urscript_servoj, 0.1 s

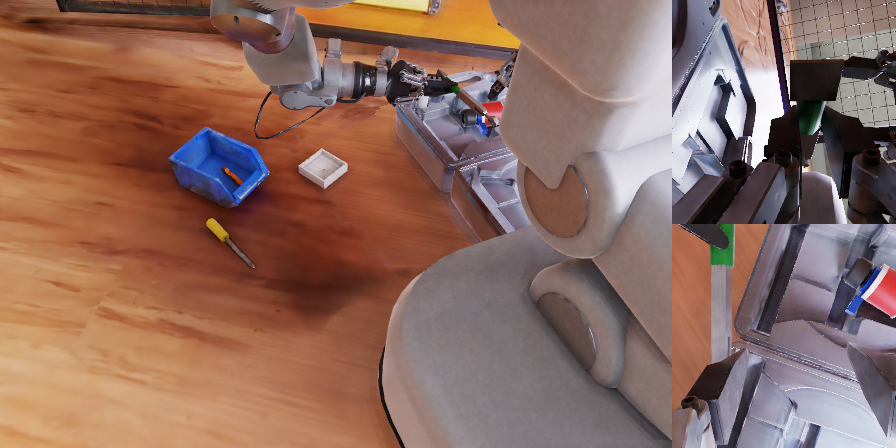R joints 39 55 -122 131 120 13 48, 323 -139 263, 39 11 -91, 38 -92 5, 60. L joints 6 -70 87 -42 -103 31 79, 376 -67 250, -36 -93 -10, -19 -4 98, 14. Camera -350 484 867, 60 -26 -75, -40 -92 0
servoj([0.6774, 0.9577, -2.1367, 2.2888, 2.0926, 0.2232, 0.8416]) # right
rq_move(104) # right
servoj([0.1043, -1.2285, 1.5214, -0.7299, -1.7961, 0.5409, 1.3715]) # left
rq_move(220) # left

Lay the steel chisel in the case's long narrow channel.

servoj([0.6444, 0.9519, -2.1156, 2.3156, 2.0805, 0.2749, 0.8868]) # right
rq_move(106) # right
servoj([0.1090, -1.2470, 1.5141, -0.7188, -1.8078, 0.5459, 1.3475]) # left
rq_move(255) # left
